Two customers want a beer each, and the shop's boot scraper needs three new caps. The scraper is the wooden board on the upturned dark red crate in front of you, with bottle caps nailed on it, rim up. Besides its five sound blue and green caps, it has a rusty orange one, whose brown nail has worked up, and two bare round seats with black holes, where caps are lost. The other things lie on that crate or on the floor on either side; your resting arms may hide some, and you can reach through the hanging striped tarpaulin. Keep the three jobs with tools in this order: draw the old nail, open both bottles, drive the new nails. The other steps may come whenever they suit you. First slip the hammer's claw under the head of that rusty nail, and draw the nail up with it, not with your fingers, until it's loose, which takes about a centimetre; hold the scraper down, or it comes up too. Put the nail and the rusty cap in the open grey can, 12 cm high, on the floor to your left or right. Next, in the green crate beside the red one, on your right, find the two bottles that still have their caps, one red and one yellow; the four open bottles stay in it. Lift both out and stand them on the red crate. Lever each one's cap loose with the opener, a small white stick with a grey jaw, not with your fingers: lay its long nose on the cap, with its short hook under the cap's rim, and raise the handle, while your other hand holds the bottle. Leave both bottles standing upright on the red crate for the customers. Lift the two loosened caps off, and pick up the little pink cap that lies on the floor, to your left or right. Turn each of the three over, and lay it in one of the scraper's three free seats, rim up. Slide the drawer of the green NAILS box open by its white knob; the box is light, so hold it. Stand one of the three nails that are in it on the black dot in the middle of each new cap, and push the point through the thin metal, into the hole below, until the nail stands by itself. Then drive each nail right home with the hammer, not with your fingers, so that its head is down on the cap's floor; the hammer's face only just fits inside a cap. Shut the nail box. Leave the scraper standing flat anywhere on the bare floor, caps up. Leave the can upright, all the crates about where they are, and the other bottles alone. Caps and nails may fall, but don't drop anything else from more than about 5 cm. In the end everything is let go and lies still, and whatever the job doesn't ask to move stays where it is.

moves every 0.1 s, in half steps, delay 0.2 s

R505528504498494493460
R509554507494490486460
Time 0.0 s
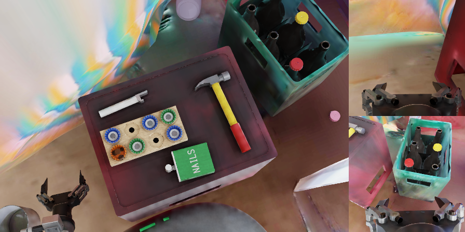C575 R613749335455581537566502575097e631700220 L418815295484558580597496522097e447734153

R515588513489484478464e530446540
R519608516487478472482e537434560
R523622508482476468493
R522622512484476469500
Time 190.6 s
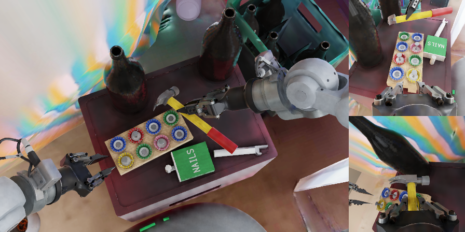C575 R500735316416555498544570556018e632656273 L463742290552577537558500419027e369641204

R494486446452502537490
R492488446452502537490
R491490443452500537490
R491492450460498530490
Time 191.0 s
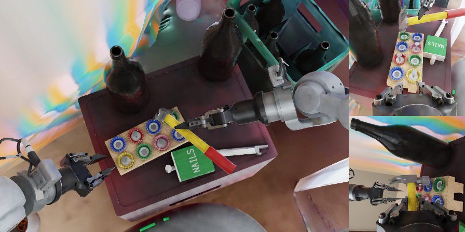C575 R498731305404526486521594527018e630657276 L463742290552577537558500419027e369641204

R493496459468500524490
R495494474479500517490
R496498478485498510490
R496494493492500506490
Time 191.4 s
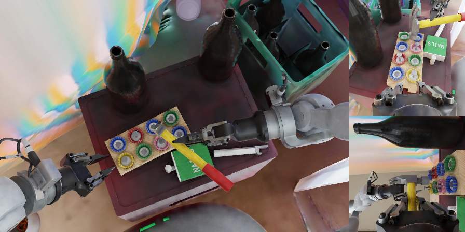C575 R497730296402504482503600503018e626658284 L463742290552577537558500419027e369641204

R499498496
R500496500
R500496500
R500494500
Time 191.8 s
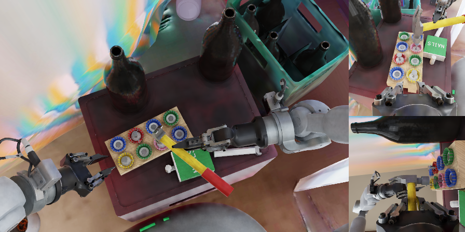C575 R496729295402501482501600500018e624659286 L463742290552577537558500419027e369641204

R498494499
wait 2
R504500501
R506502502499498502490
R506524502
R502546499501498498490
R501534496
R501514496
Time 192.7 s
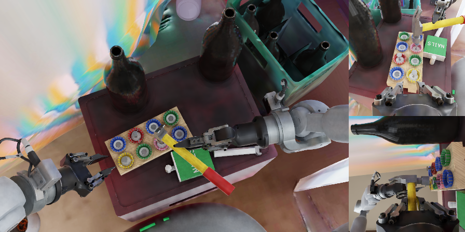C575 R497733296402500482500600500018e623660288 L463742290552577537558500419027e369641204

R501486498
R501460498498498499490
R501496498
R501548498502500501490
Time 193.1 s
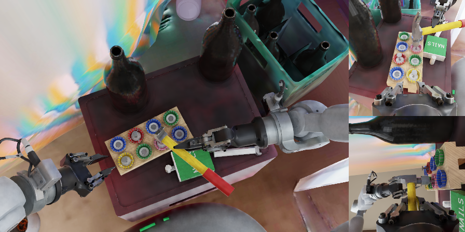C575 R497731295402501481501600499018e621660290 L463742290552577537558500419027e369641204

R501550496
R501518498
R500480500
R500454500499500502490
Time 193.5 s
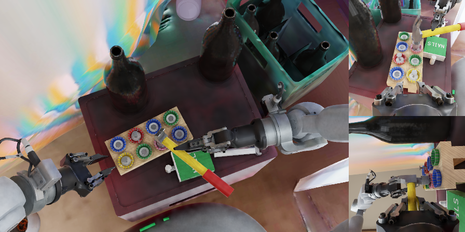C575 R497736295402500481500600500018e620661291 L463742290552577537558500419027e369641204

R502494499499502502490
R503554497501500496490
R501552496
R498518499
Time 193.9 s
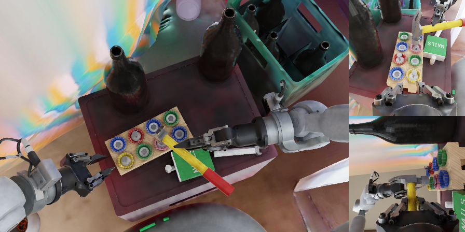C575 R498737295402501481501600500018e621660290 L463742290552577537558500419027e369641204

R500508500
R502506501
R502506501
R502506501
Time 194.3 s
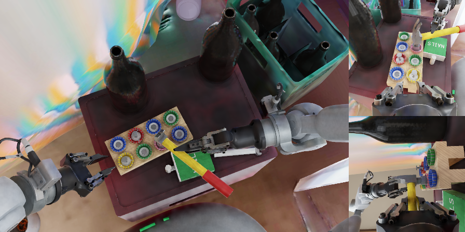C575 R497738295402501481501600500018e619661292 L463742290552577537558500419027e369641204

R502506501
R502506501
R502506501
R502506501
R502506501
R502504501
R502504501
R502504501
R502504501
R502504501
R500504500
R500504500
R502504501
R500486500
R500470500499500502490
R493444496
R484420491498500508490
R444436472499500510490
R412472452500500508490
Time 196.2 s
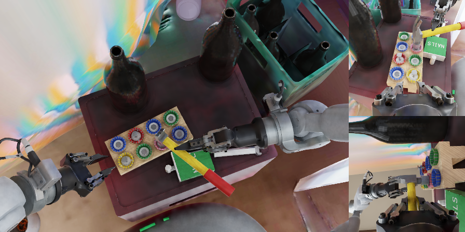C575 R497732295402503480503600500018e620660291 L463742290552577537558500419027e369641204

R410484442498496506490
R425482450496496505490
R448482465498498506490
R462482471498496506490
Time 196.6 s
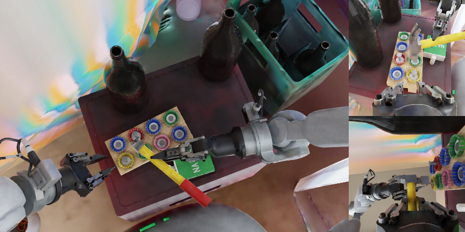C575 R482731288402502482502600500018e616661295 L463742290552577537558500419027e369641204

R480482484
R490480491e502506499
R493482494e505504495
R495480496
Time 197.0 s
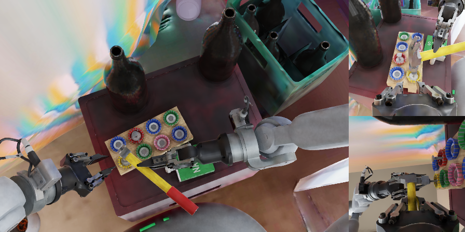C575 R478732285402502481502600500018e613663298 L463742290552577537558500419027e369641204

R495480496
R495482495
R497482495
R497482495
R495482495
R495482495
R495482495
R495482495
R495482495
R497486497
